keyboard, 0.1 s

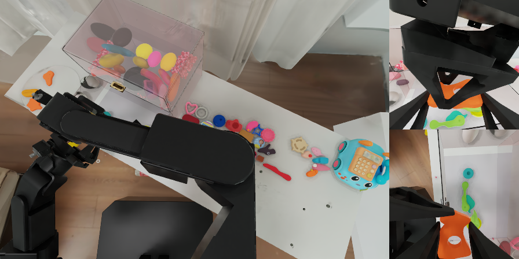R -286 497 139, -22 96 14, 51 -1 86, 37. L -286 503 121, 59 10 80, 80 1 -59, 65. Camera 686, 1 97 24, 100 -1 0

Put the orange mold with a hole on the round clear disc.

R> z19 L> x6
